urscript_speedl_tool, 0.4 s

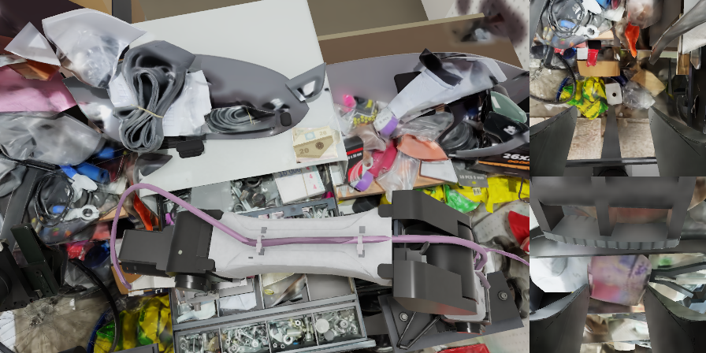R -63 698 121, -2 99 10, -15 -10 98, 50. L -346 571 107, -10 67 73, 98 -5 17, 68. Camera 1916, -3 93 37, 100 4 0

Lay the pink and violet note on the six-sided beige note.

speedl(in_tool([0.009, 0.008, -0.080, -0.03, 0.09, 0.01]), a=5) # right
rq_move(141) # right
speedl(in_tool([0.000, 0.000, 0.000, 0.00, 0.00, 0.00]), a=5) # left
rq_move(54) # left
